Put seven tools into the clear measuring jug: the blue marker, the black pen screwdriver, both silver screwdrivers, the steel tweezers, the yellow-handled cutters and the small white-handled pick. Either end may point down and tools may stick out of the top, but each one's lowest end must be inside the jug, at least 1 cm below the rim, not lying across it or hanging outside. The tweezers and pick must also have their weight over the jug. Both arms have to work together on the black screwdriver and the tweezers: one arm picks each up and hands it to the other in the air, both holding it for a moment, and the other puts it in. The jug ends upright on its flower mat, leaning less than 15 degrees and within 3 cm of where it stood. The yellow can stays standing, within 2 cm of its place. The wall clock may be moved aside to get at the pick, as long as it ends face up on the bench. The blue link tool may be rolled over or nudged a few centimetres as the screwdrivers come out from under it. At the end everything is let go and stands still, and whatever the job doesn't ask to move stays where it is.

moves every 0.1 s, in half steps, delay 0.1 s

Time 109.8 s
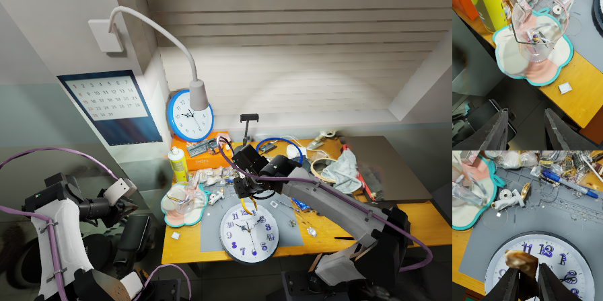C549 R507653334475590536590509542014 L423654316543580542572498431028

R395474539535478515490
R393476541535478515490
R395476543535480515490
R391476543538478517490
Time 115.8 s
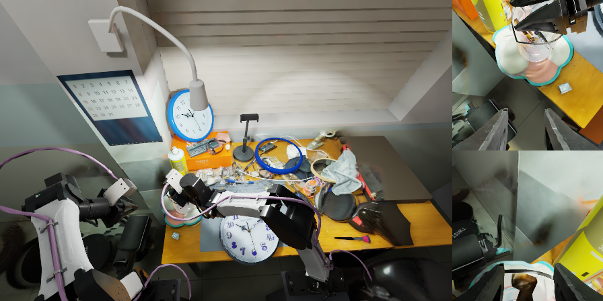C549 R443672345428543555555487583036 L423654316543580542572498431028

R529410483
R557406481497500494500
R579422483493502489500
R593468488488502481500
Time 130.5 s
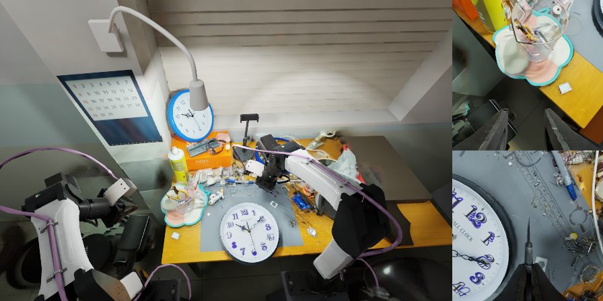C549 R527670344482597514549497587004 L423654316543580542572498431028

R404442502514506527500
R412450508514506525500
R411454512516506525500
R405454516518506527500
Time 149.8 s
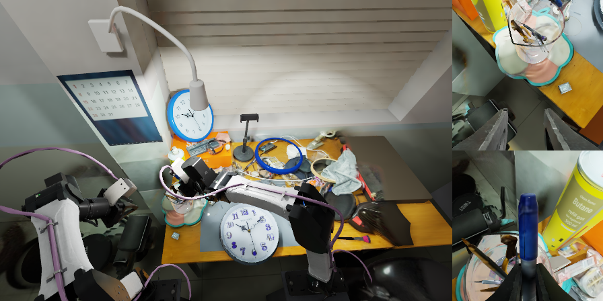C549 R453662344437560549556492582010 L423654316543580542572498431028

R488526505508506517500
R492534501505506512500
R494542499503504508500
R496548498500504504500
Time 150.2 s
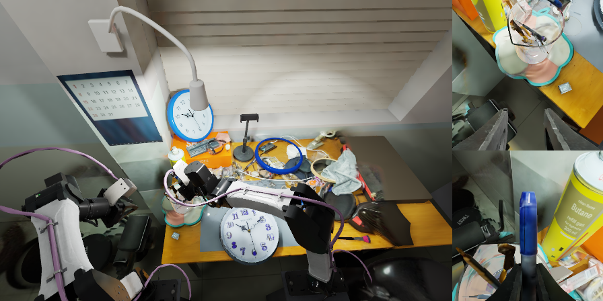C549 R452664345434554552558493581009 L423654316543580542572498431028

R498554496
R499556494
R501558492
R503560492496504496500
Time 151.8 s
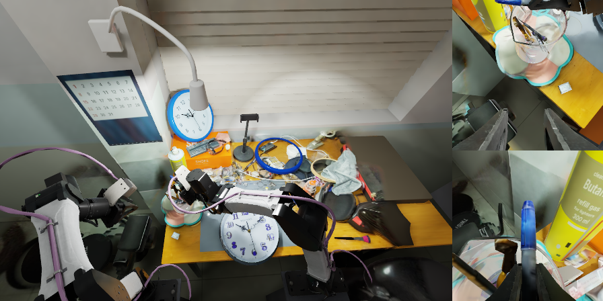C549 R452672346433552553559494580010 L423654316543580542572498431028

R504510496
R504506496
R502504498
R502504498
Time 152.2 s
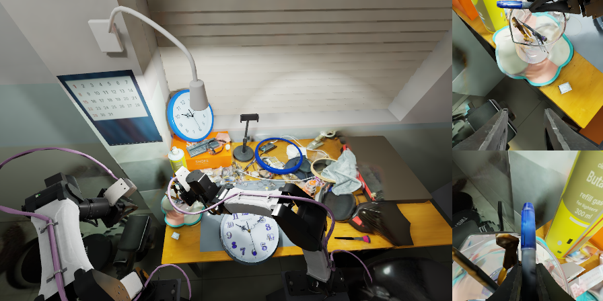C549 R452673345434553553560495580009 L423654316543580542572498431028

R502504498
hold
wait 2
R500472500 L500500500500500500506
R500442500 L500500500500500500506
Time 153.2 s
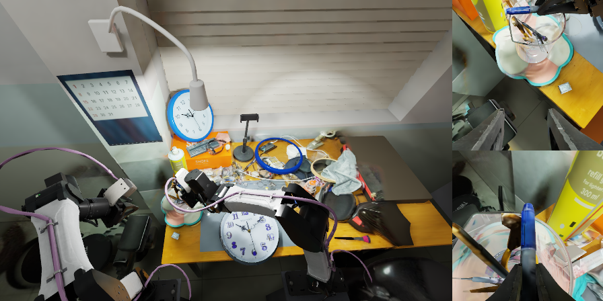C549 R455675342439564547557494582009 L423654316543580542572498431033

R539362515533472539500
R549360514538466547500 L529494510503508494500
R522356526538476547500 L529494510503508494500
R486356527538482543500 L523494508503506494500
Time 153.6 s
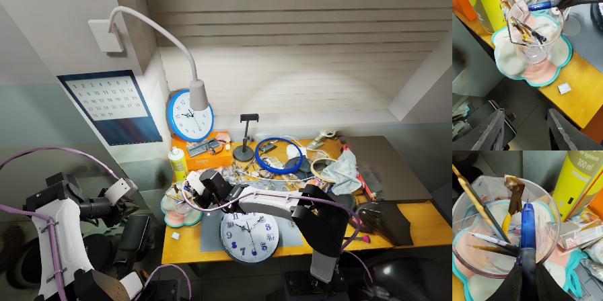C549 R468676340433563540549496587009 L426653316545579541570497428033

R464356525536488541500 L508496503503500494500
R466360521533490537500 L504496504
R492364521536484541500 L533490513505508490500
R506366520538480543500 L550488518507514485500
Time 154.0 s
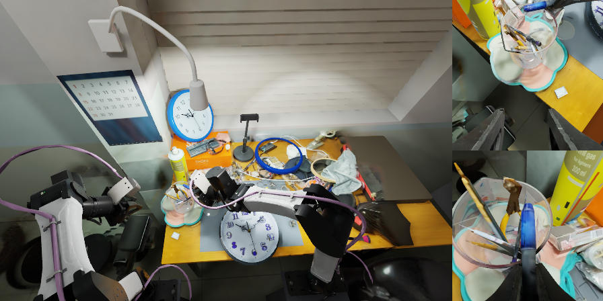C549 R466673339428559538544495590009 L427653317547578541569497427033

R525374514540474545500 L570484526508520481500
R538382517542472545500 L579482529510520477500
R531390511540472543500 L573484528510518477500
R531388507542468543500 L575486530510520475500
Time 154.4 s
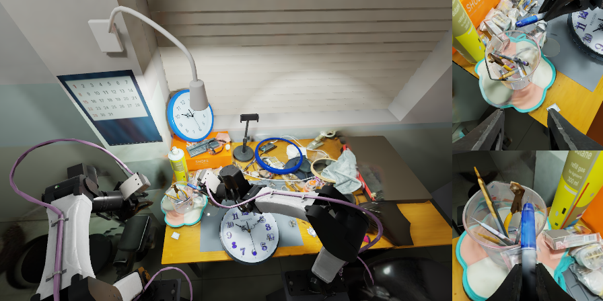C549 R475671339420550533535494594009 L439650320558572537558496418033

R532386503544466544500 L577486534510520475500
R530388501544468542500 L573488532508520477500
R536390501546466540500 L575488534510520477500
R538392499548464542500 L575488538510520477500
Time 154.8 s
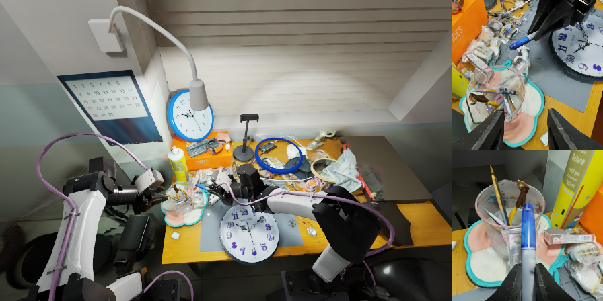C549 R483669339412540524523492597009 L450649324569565532547494412033

R538396497547466538500 L571490534510518477500
R544402496547466538500 L573492536510520477500
R542402492547464536500 L571492536512520477500
R541406490547466536500 L569492536512520477500
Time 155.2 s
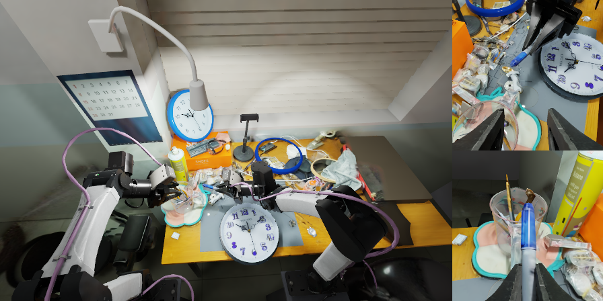C549 R492667338405528514511487599009 L462648328579556525534494406033

R528414494543474530500 L547494528509512483500
R511422493538482523500 L538492525509510485500
R502430498534488519500 L534492521509510487500
R500436502529492516500 L536496519507510487500
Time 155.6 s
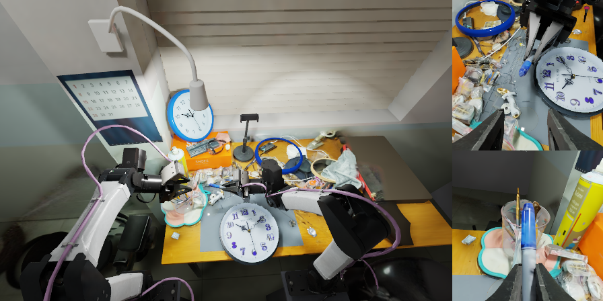C549 R496664337402520507503481598009 L470648332584549521527496404033

R501438506529496516500 L532498517505510490500
R501440508527498514500 L527498514505508490500
R499444508525500512500 L523498514503506492500
R499452508521500510500 L521496512503506492500
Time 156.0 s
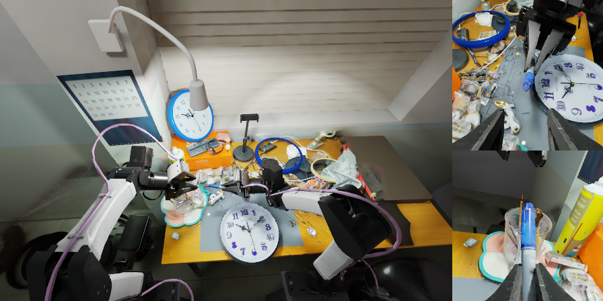C549 R495660336402517506502475597009 L473648333587546519523497403033

R499468508513500507500 L521498512503506492500
R499484508506502503500 L521500512503506492500
R499492508 L517498511503506494500
R501498506 L511500507502504496500
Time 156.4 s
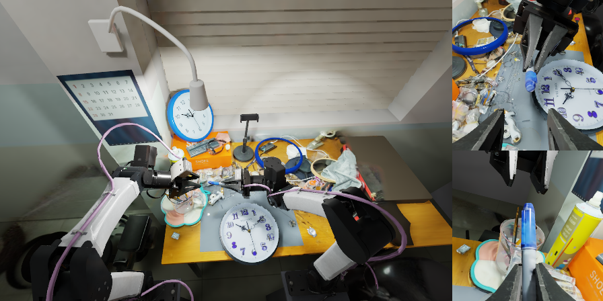C549 R495657337401513506502470595009 L476648334588544517520497402033

R501500506 L506500505
R500502504 L504498504
R500502504 L504498504
R500504502 L504496504
R500504502 L504498504
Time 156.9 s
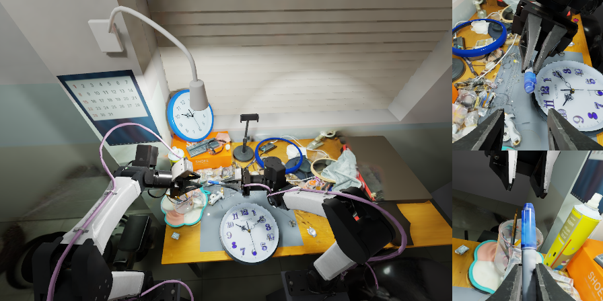C549 R495656337401513507502469595009 L476648334589543516520497402033

L502498504
hold
hold
hold
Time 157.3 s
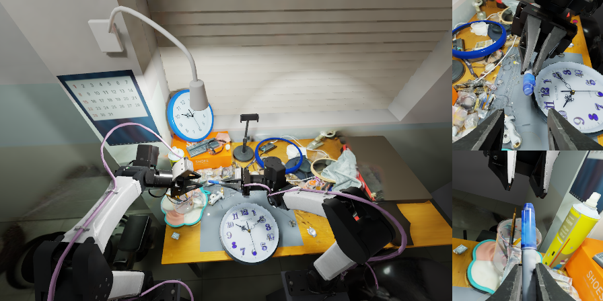C549 R495656338401513508503469595009 L477648335589542516519497402033

hold
L520504504
L537510507
L539512507
L529522510
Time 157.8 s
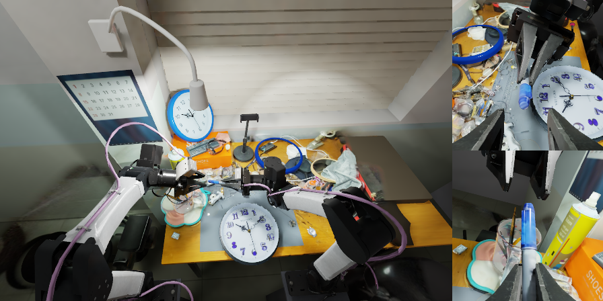C549 R495656338401513508503469595009 L482648334590541513516497401033

L519522516501492506500
L517524517503492506500
L515524517501492506500
L511524515501492506500
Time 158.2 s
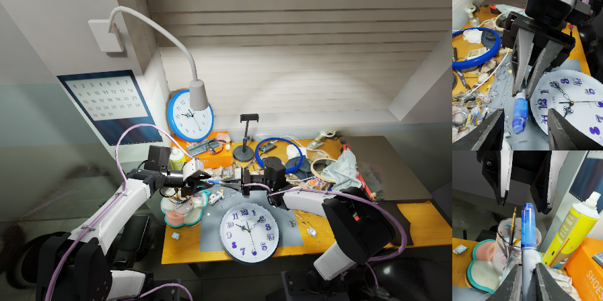C549 R495656338401513508503469595009 L486649335590540514516497401033

L511522515501492506500
L509522513501492506500
L509524513501494506500
L505522512501494506500
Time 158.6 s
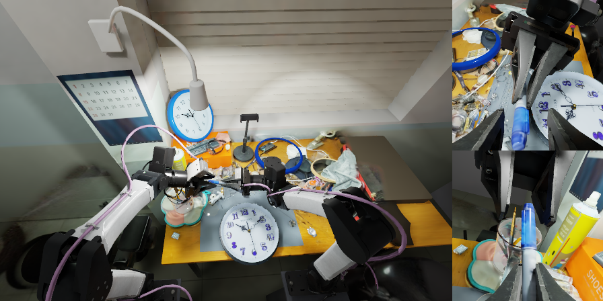C549 R495656338401513508503470595009 L489650336590541514516497401033

L501520510501494506500
L497516508501494506500
L495516508501494506500
L495516506501494506500
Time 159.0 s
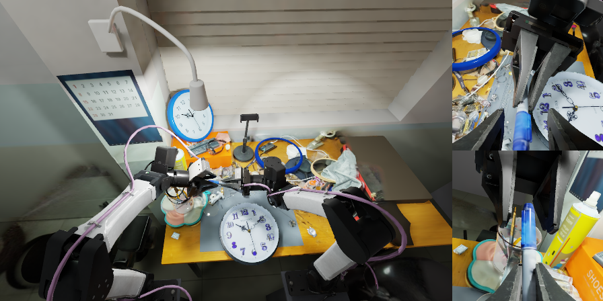C549 R495656338401513508503470595009 L490651336590541514516497401033

L495516506501494506500
L496514504500494504500
L496508504
hold
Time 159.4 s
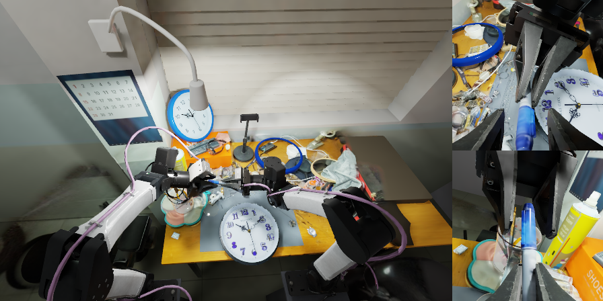C549 R495656338401513508503470595009 L489653337589543516519497402033

hold
hold
hold
hold
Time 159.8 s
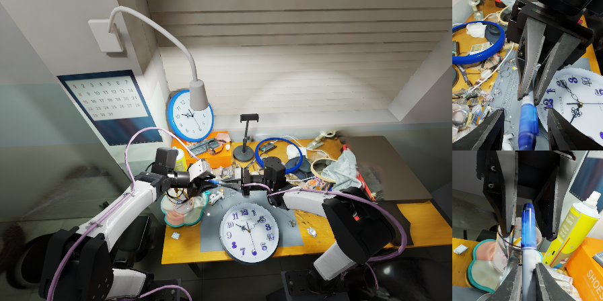C549 R495657338401513508503470595009 L489653337589543517520498402033

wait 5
L500496498500500500495
L500496498500500500495
L500496498500500500492
L500498498500500500492
L500498498500500500492
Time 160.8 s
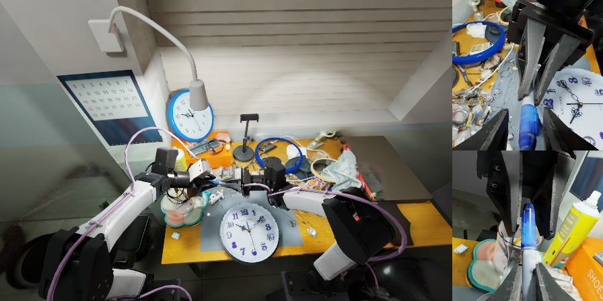C549 R495657338401513508503470595009 L489653337589543517520498402023

L500500498500500500492
L500500500500500500492
L500502500500500500492
L500502500500500500494
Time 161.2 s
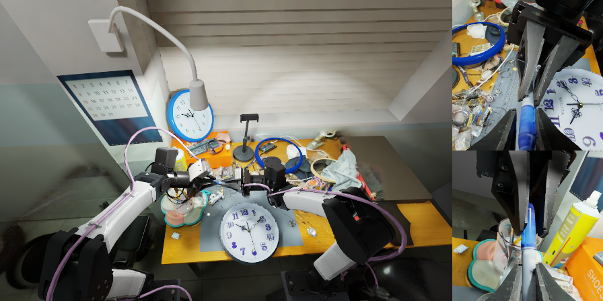C549 R495657338401513508504470595009 L489653337589543517520498402011

L500502500500500500495
L500502500500500500495
L500502500500500500495
L500500500500500500495
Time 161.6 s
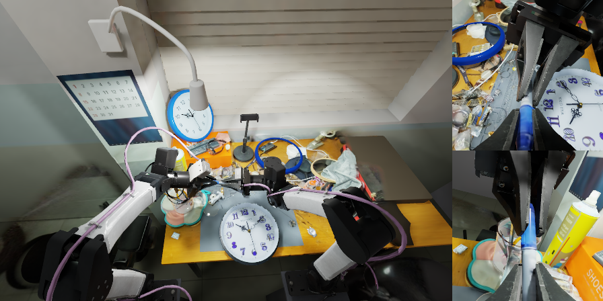C549 R495657338401513508504470595009 L489653337589543517520498402009

L500502500500500500506
hold
hold
hold
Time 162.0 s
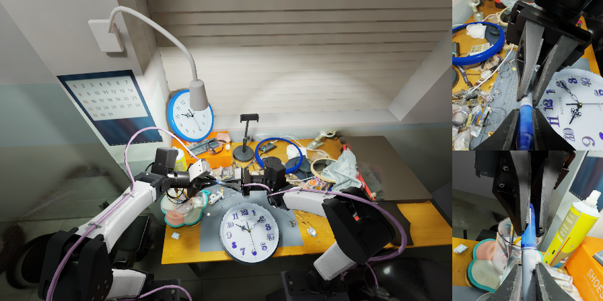C549 R495657338401513508503470595009 L489653337589543517520498402009

R500498500500498500519
R500498500500498500519
R500498500502498500512
hold
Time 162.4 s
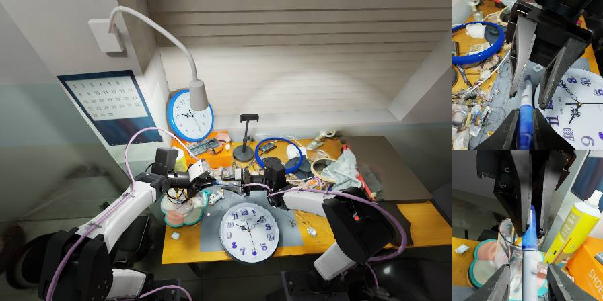C549 R495657337401513507502470595027 L489653337589543517519498402009

R498498504
R498498504
R526486500500502500500
R556476497
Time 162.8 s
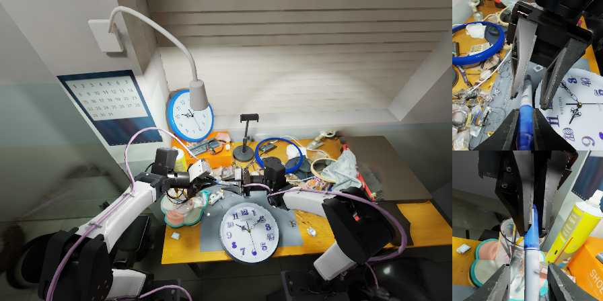C549 R496657337401514507502471596027 L489653337589543517519498402009

R568470494500504500500
R573476486494512497500
R573492480483518489500
R567504482477524486500 L478480504495496510500
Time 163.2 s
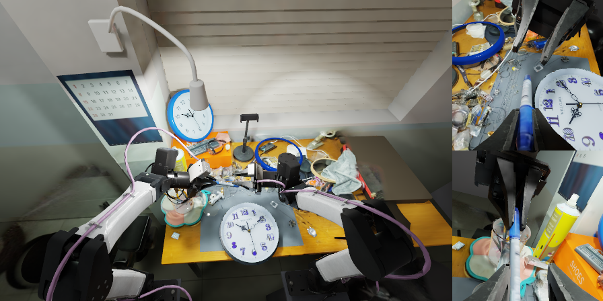C549 R508650338402513514510469595027 L489653337589543517520498402009

R559510489475526486500 L454460506492490523500
R544524496475524486500 L450452506490490525500
R546532500471528484500 L436460503485486533500
R552530502468534483500 L427482492475484540500
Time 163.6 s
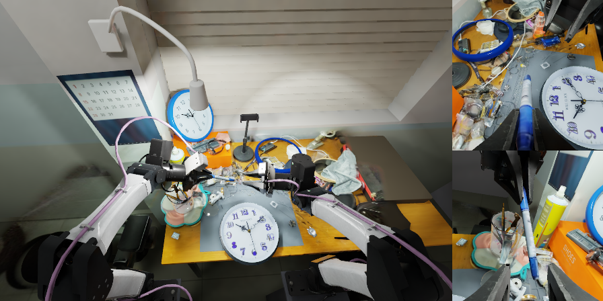C549 R517647336405520525521477595027 L483643340582553522526500403009

R542524500477528486500 L419500489472482547500
R524524500483518491500 L415516489468480549500
R510530503485510493500 L415536487464480551500
R506528503488506495500 L417542487464478551500
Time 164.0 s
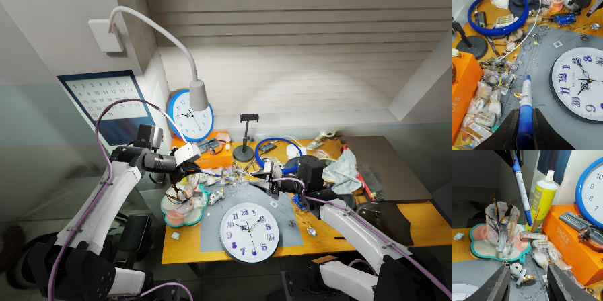C549 R520646336408525531527481594027 L473640341568568525535499406009

R504524504490506497500 L421540487468480549500
R504522504492504497500 L427534486472482545500
R502518504494504499500 L437528489475484538500
R502512504 L453522490480490528500
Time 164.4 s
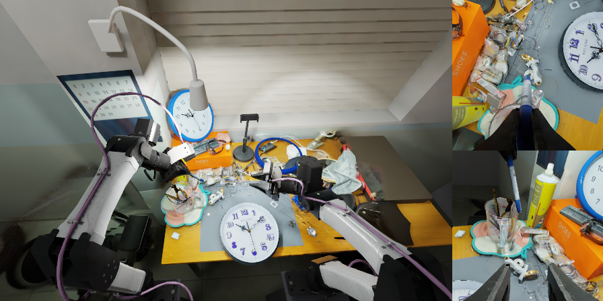C549 R520648336409527532528483594027 L463644342550584523544498410009

R500508502 L461520489482492522500
L465518491484492519500
L465514493485492517500
R498496502 L469512495487492517500
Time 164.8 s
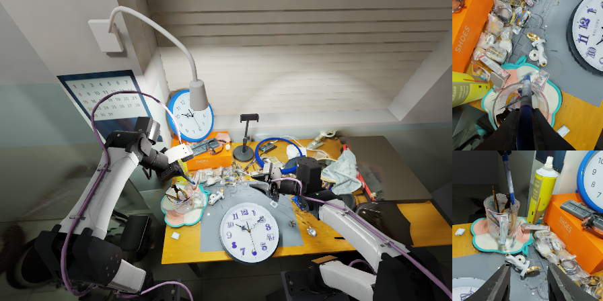C549 R521650336410528532529485595027 L459645341541589521548499412009

R498496502 L469512495487492515500
R498496500 L470512497487492515500
R500496500 L472512496487492513500
L478510496487494509500
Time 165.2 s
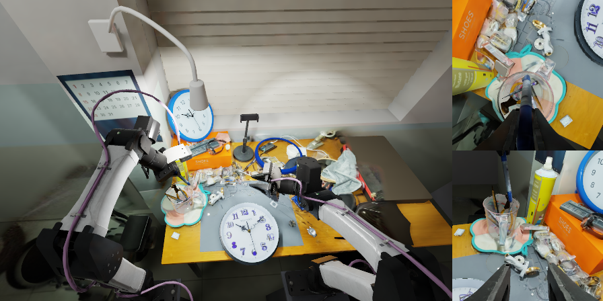C549 R521650336409527532529485594027 L455646341534592520550500413009

L485508493489494507500
L489506493490496505500
L491506493490496503500
L493506493492498501500
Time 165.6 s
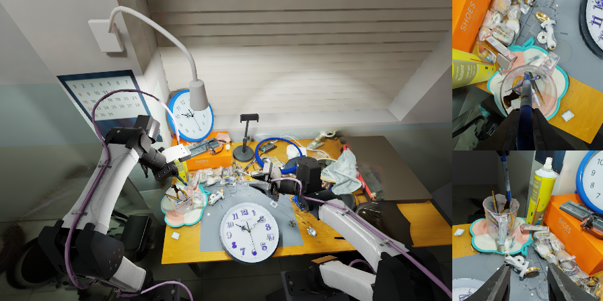C549 R521650336409527532529485594027 L454646341532593518551500414009

L496504494492498501500
L496504496
hold
hold
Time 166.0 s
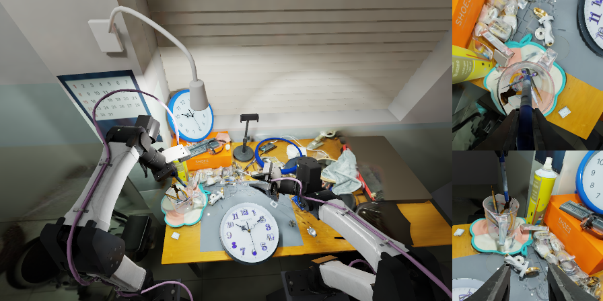C549 R521650336410527533529485594027 L454647341531594516551497414009

hold
hold
hold
L500524504
L499548506
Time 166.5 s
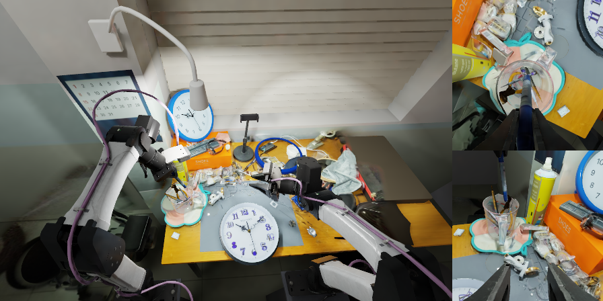C549 R521650336410527533529485594027 L454647341531594515551497414009

L501574506
L501576506
L501560510510500499500
L501528514516500499500
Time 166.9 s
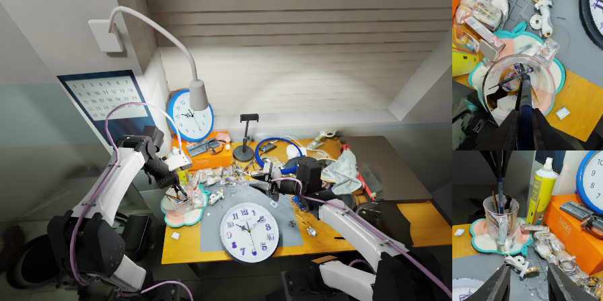C549 R521650336409527532529485594027 L453661339531595509552492415010

L501518514516500499500
L501516512514500499500
L501524508510500499500
L503524506508500499500
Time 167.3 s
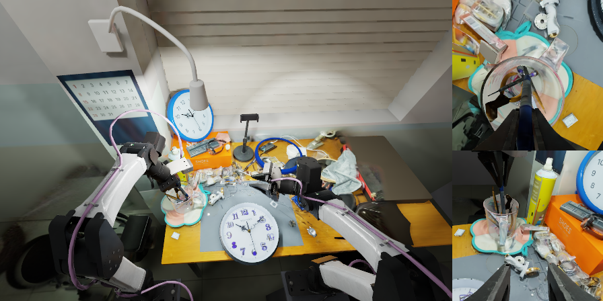C549 R521650336409527532529485594027 L453666340531594513552494415010

L501518506508500499500
L500516504508500499500
L500514502508500499500
L500516502506500499500
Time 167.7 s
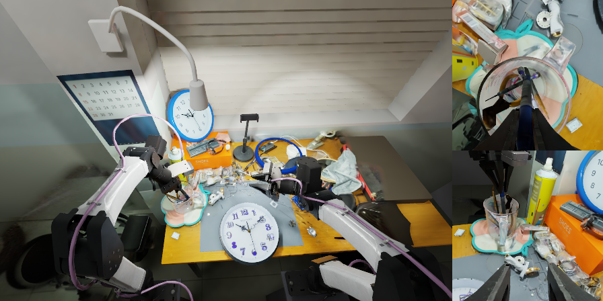C549 R521650336409527532529485594027 L454669341531594513552495415010

L500514502506500499500
L500506502506500499500
hold
hold
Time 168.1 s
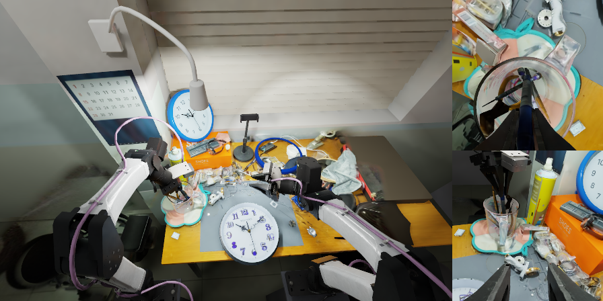C549 R521650336409527532529485594027 L454671341531594514552496415010

hold
hold
hold
hold
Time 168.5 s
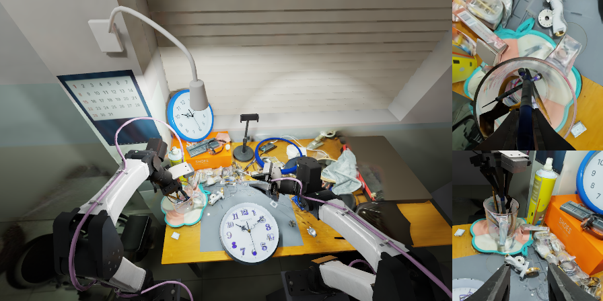C549 R521650336409527532529485594027 L454671341531594515552496415010

hold
hold
hold
hold
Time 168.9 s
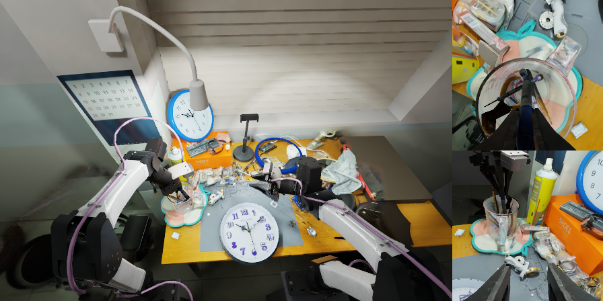C549 R521650336409527532529485594027 L454671341531594516552497415010

L500502498500500500519
L500502498500500500519
L500502498500500500511
L500500500
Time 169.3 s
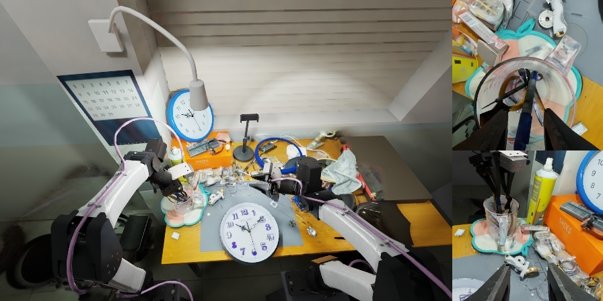C549 R521650336409527532529485594027 L454671341531594516552497415027

hold
hold
L500454500
L500410498
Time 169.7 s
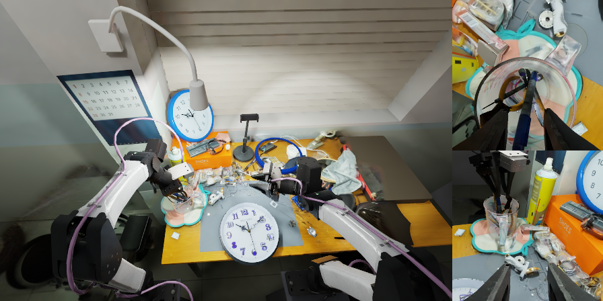C549 R521650336409527532529485594027 L454671341531594516552497415027

L489372485
L477366464
L478420452490502501500
L490466455486504501500
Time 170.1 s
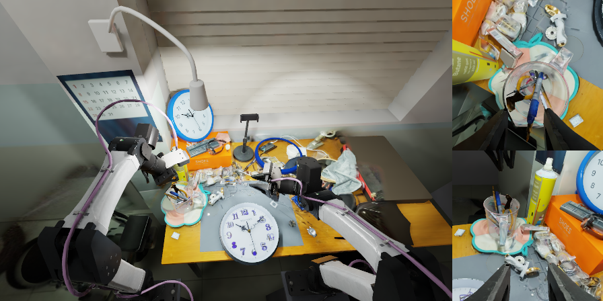C549 R521650336409527532529485594027 L451650341531592523554503416027

L501500466486506499500
L504506480490506499500
L505504490494506499500
L505502492494506499500
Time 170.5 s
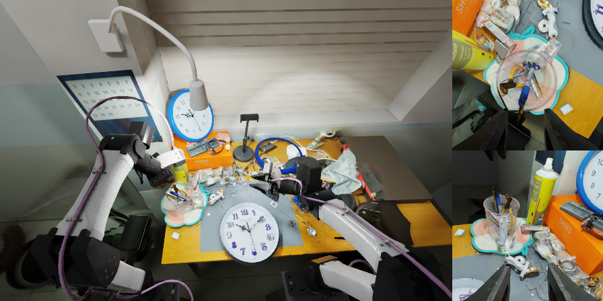C549 R521650336409527532529485594027 L450650338530593518554499416027

L506502496
L504500500
L504500504
L504500504
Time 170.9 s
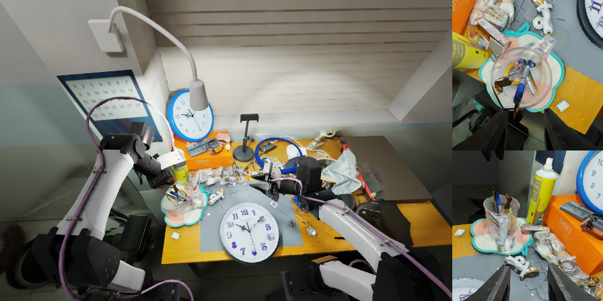C549 R521650336409527532529485594027 L450650337531594515552497414027

L502500504
hold
hold
hold
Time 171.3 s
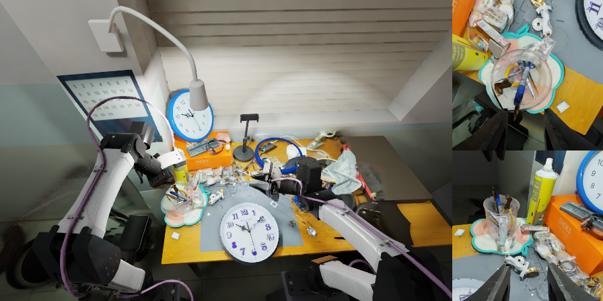C549 R521649336409527532529485594027 L451650337532594515552497414027

hold
hold
hold
hold
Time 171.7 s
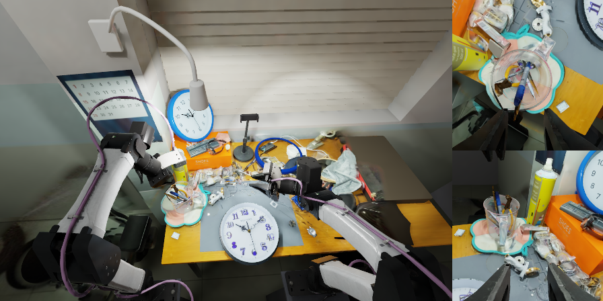C549 R521649336409527532529485594027 L451650337532594515552497414027

hold
hold
hold
hold
